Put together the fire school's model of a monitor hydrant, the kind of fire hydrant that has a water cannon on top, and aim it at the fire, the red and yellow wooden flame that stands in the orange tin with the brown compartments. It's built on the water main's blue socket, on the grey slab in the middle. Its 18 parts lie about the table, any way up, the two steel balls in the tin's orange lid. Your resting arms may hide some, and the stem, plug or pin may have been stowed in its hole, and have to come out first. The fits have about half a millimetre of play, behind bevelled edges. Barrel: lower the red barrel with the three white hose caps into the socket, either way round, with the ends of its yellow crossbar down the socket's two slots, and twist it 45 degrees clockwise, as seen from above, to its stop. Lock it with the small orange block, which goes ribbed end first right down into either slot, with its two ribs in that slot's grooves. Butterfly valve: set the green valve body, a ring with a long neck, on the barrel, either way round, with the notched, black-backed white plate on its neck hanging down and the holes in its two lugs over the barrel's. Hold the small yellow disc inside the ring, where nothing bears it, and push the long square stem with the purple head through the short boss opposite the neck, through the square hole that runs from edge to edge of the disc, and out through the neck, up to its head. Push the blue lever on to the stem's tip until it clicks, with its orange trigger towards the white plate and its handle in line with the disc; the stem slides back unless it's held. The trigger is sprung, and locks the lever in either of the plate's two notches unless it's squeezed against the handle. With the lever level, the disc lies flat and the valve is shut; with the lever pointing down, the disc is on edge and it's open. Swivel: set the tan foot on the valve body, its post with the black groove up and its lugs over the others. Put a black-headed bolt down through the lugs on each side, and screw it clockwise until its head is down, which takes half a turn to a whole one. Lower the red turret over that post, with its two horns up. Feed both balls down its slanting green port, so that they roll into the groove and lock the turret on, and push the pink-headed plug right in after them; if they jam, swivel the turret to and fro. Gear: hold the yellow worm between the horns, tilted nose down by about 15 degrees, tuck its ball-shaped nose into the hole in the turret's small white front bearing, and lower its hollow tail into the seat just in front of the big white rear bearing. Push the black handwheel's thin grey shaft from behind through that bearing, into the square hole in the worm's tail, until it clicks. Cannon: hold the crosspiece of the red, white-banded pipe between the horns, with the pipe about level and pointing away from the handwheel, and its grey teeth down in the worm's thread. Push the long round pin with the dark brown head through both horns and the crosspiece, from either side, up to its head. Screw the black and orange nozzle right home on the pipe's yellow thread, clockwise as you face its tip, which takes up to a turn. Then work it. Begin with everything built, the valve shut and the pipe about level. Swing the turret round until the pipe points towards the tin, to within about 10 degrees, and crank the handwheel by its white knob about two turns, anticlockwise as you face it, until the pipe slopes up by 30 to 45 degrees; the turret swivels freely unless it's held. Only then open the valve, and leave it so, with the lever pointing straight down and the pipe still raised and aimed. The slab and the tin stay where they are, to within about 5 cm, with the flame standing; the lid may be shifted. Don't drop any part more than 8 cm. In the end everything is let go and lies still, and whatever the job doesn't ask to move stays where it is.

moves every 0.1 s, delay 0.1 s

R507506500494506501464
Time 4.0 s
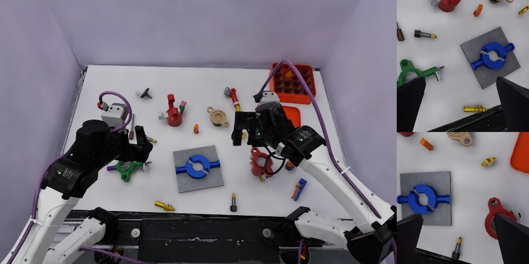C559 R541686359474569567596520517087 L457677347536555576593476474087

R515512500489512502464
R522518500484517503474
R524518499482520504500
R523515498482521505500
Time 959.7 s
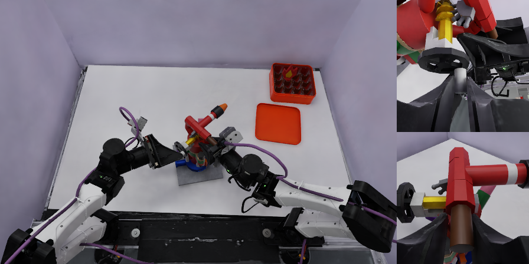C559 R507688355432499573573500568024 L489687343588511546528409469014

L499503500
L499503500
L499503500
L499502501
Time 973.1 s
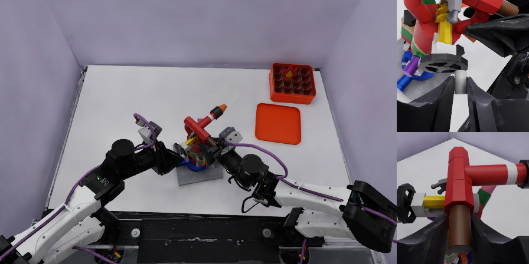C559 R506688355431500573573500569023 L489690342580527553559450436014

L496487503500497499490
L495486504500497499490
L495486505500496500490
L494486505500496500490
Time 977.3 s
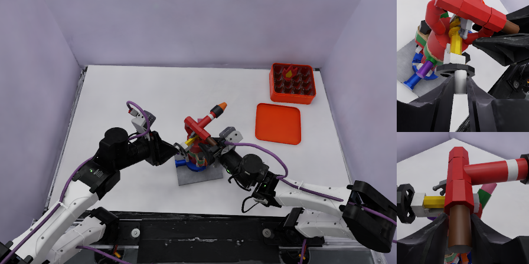C559 R506688355431500573573501569023 L485684346577530556563449441014

L494508506498500504490
L493509506498500504490
L493511506498500504490
L493512506498499504490
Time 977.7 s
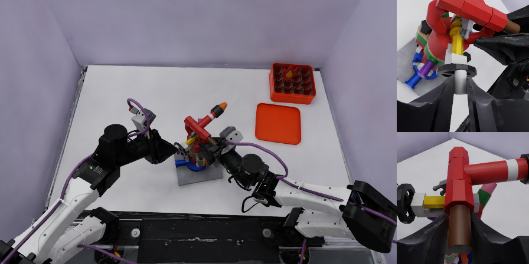C559 R506688355431500573573502569023 L485684347578531554562449440014

L493513506498499505490
L493514506498499505490
L493515506498500505490
R499500498 L493517506497500505490
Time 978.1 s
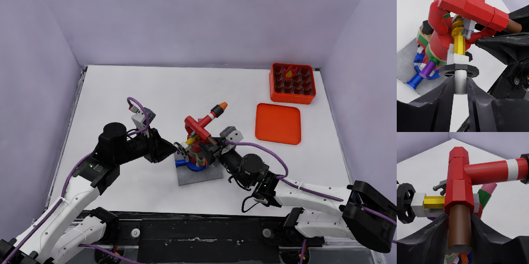C559 R506688355432499573573502568023 L484684348579532553561449439014

R499500498 L493518506497500505490
R499500498 L493520505496499505490
L494518504497499505490
R499500498 L496516502497500504490
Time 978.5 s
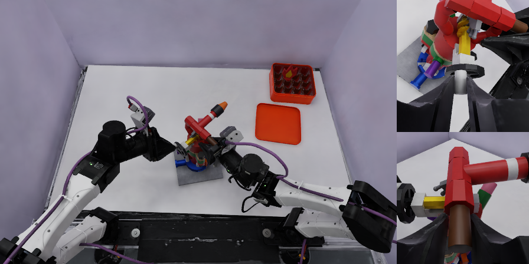C559 R507688355432499573573502568023 L483685349578533553562450440014

R499500498 L498514499498501503490
R499500498 L498514499498501503490
L498514499498501503490
L498513499498501503490
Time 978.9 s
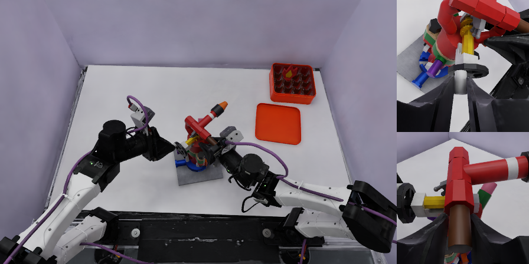C559 R507688355432499573573502568023 L482686350578534553563450440014

L498513499497500503490
L498513499497500502490
L498512499497500502490
L498510499497500502490
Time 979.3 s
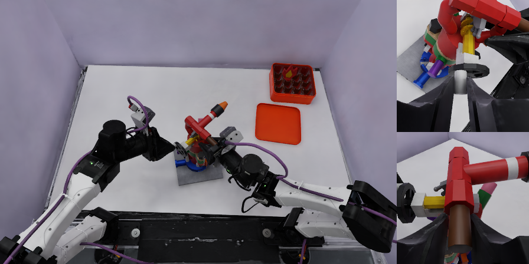C559 R507688355432499573573502568023 L482686350578534553563451439014

L499509498497499502490
L499508498497499501490
L499508498497499501490
L499507498497499501490
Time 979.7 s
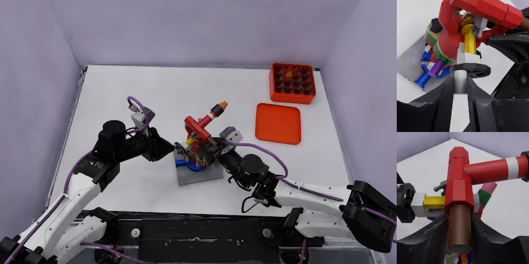C559 R506688355432499573573501568023 L482686350578534553563452439014

L499507498497499501490
L499506498497499501490
L499506498497499501490
L499505498497499501490
L500505498497499501490
L500504499
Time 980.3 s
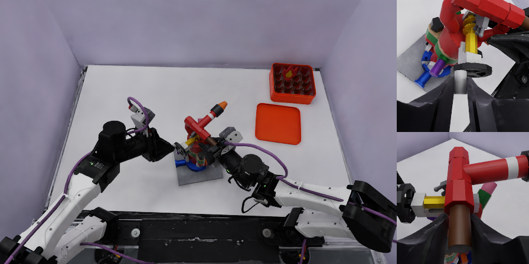C559 R506688355432499573573501568023 L482687350578534553563452439014

L500504499
L500503499
L500503499
L500502499
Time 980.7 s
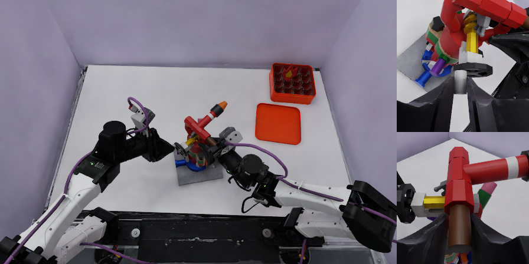C559 R506688355432499573573501568023 L482687350577535553564452440014

hold
hold
hold
hold
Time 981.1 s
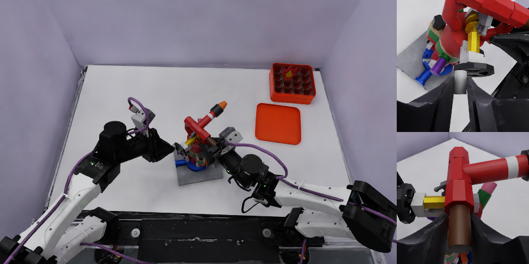C559 R506688355431499573573501569023 L482688350576536554564451441014

hold
hold
L501498499
L501493500503502499490
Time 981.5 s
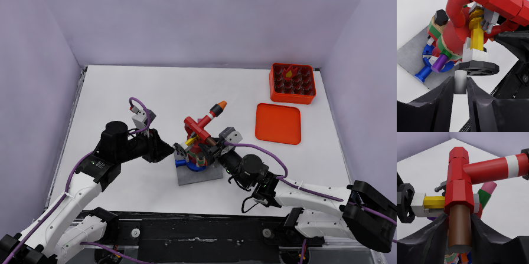C559 R506688355431499573573500569023 L481690349576538553565450443014

L501493500503502499490
L502497500503504499490
L502499500503505499490
L502501500502505499490
L502501500503506499490
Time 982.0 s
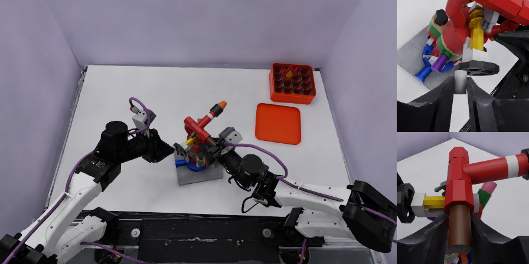C559 R506688355431499573573500569023 L481690349576538553565450443014

L503502500503506499490
L503503499503506499490
L503504499503505498490
L503504498503505498490
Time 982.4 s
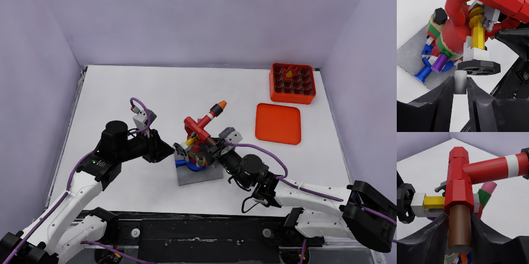C559 R506688355431499573573500569023 L482691349577538551564450441014

L504504498503505498490
L504503498502505499490
L504504497502505499490
L505504496502505499490
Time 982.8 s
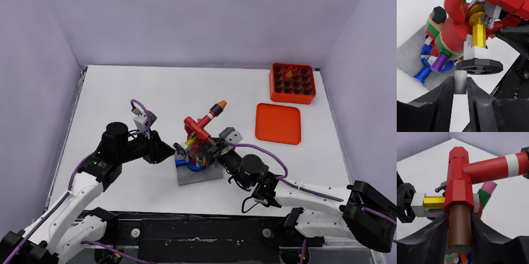C559 R506688355431499573573500569023 L482692349578537550562450440014

L505504496503506498490
L506503496503506498490
L506503495503505498490
L507503494503505498490
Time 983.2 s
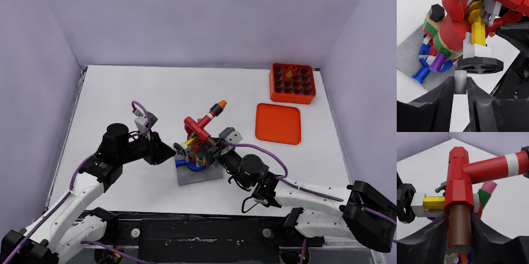C559 R506688355431499573573500569023 L483694349579536549561449439014

L507502493503505498490
L507502493503505498490
L507502493503504498490
L508502492502504498490
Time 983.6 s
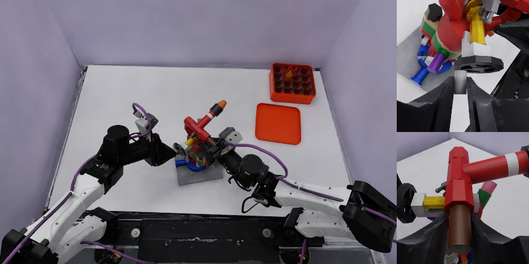C559 R506688355431499573573500569023 L483694348580535549560450437014

L508502491502504498490
L508501491502504498490
L509501490502505497490
L509501488502506497490
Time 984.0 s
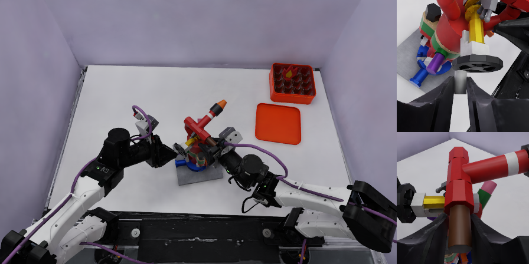C559 R506688355431499573573500569023 L484695348580533550560451437014

L509501489501506498490
L509500489501507498490
L509500489500507498490
L508500489500507498490
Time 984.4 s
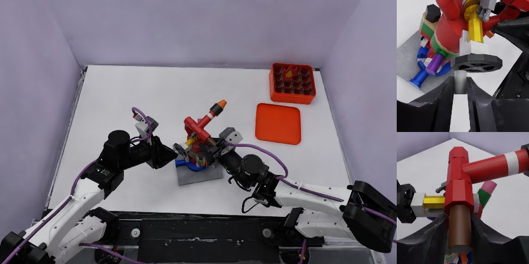C559 R506688355431499573573500569023 L484695348580532551560451437014

L508500489500507498490
L508500490500507498490
L508500490500507498490
L507499491500506498490
L506499492499505499490
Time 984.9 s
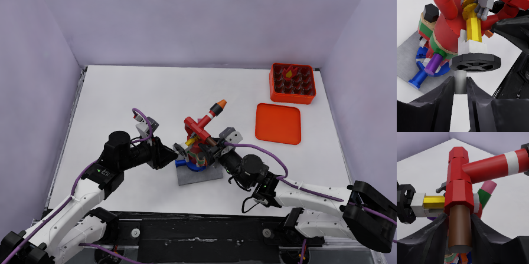C559 R506688355431499573573500569023 L485695347580531551560451436014

L505499492499505499490
L505499493499505499490
L504499494499504499490
L504498494500504499490
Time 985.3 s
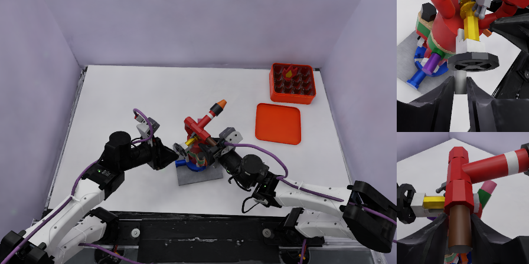C559 R506688355431499573573500569023 L485695347581531550559451435014

L503498495500504499490
L503498495500503499490
L502498496500503499490
L502498497
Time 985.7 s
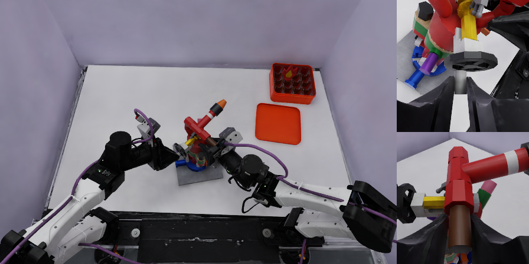C559 R506688355431499573573500569023 L486695346582531549558451435014

L501498497
L501498498
L501499498
hold
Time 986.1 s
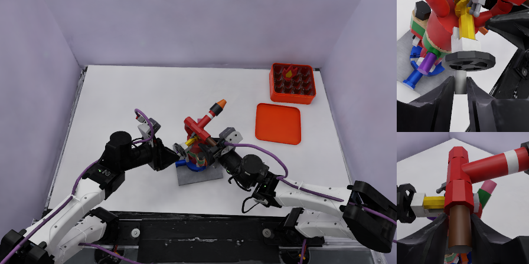C559 R506688355431500573573500569023 L486695345582531548557451434014

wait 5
L501499498501499499490
L503498495501497498490
L504498494502497498490
L505497494501497498490
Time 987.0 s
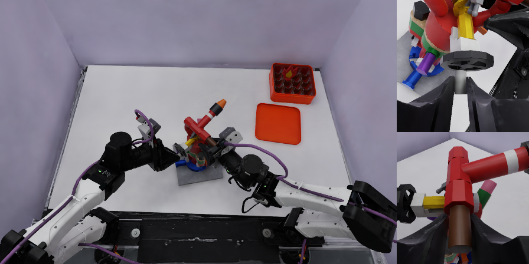C559 R506688355431500573573500569023 L486695345583530548556451434014

L506495494500498498490
L506494493500498497490
L506493493500498497490
L506492493500498497490
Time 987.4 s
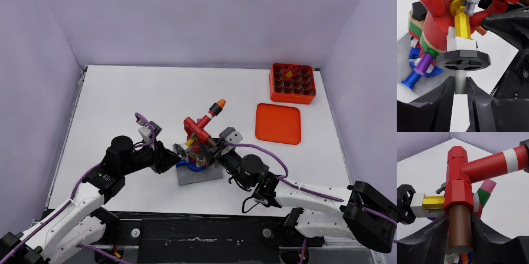C559 R506688354431500572572501569023 L487695344581529551558452434014

L505490494500498496490
L505488494500498496490
L505487494500498496490
L504485495500498496490
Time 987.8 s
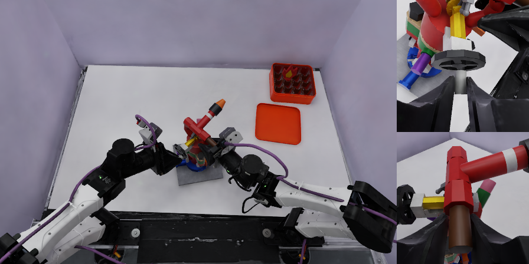C559 R506688354431500572572501569023 L488695343580529552559452435014

L504484495500498496490
L503482496500498496490
L502481497500498496490
L502479497500498496490
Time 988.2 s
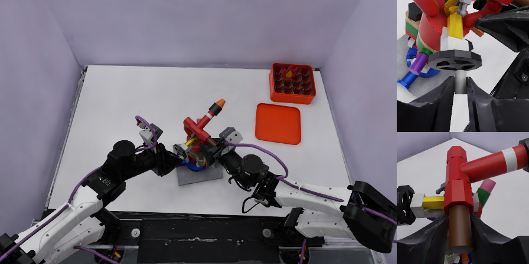C559 R506688354431500572572501569023 L488694342580529553560453436014

L501478499500497496490
L500477500501496496490
L499476503501496496490
L499474505502495496490
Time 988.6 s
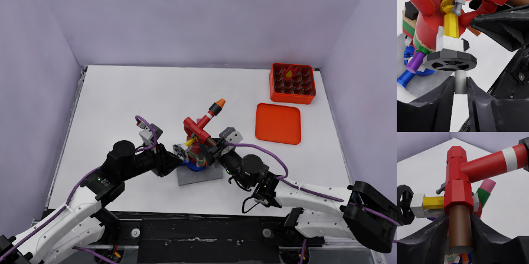C559 R506688354431500572572501569023 L489693341580529553560452436014

L499474506502495496490
L499475506503495495490
L500476507504496495490
L500476507504496495490
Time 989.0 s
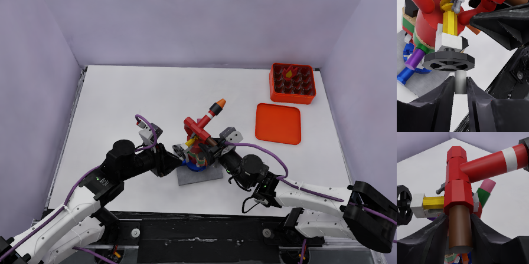C559 R506688355431500573573502569023 L488692341579531552561451437014

L500476508504496495490
L500476508505496495490
L500477508505496495490
L501478508506496495490
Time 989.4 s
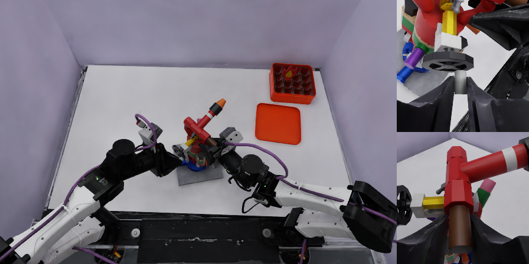C559 R506688355431500573573502569023 L488692340579532552561450438014

L500479508506496495490
L500482508506496496490
L499487508505497497490
L500492508504497498490
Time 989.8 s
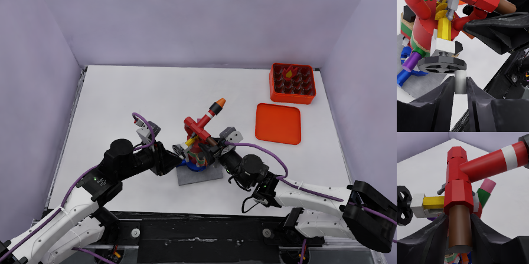C559 R506688355432499573573502568023 L488689340579529553560449438014

L500493507504498499490
L500494506504498499490
L500496505503499499490
L500496505
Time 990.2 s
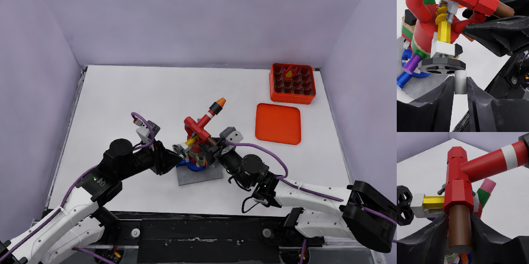C559 R506688355432499573573502568023 L488688341579527554560449438014

L500496504
L500497503
L500497502
L501497502
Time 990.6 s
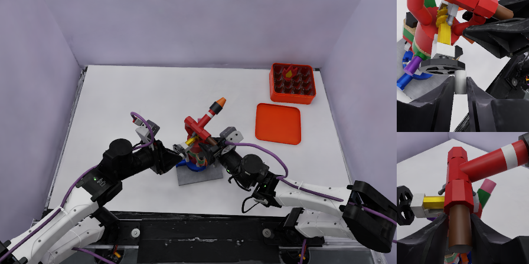C559 R507688355432499573573502568023 L488687341579527555560450438014

L501498501
L501498501
L500497501
L501498501
L501498500
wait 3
L499498502500499501490
L498497504499499502490
L497496505498498502490
L496493506498498502490
L494493507498498502490
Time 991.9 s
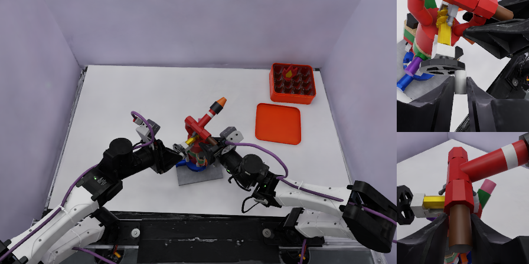C559 R507688355432499574574502568023 L489687342579527555560450438014

L493492507499497502490
L492493508499497502490
L491494509499496502490
L490497510498496503490
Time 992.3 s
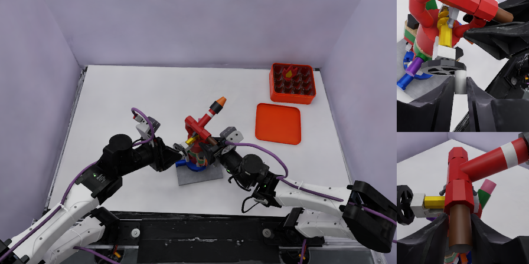C559 R507687355432499574574501568023 L488686342579528554560449438014

L490498511498496503490
L489499511498496504490
L489501511498496504490
L489502510498496504490
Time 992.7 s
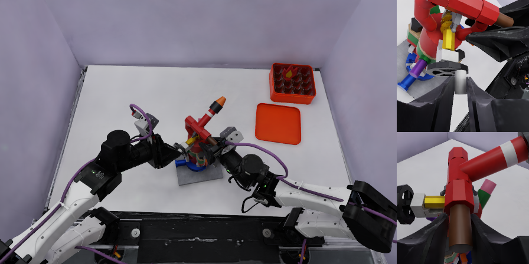C559 R507687355432499574574501568023 L487684344580529553560449438014

L489504510497496504490
L489506509497496505490
L488508510497496505490
L489510509496497505490
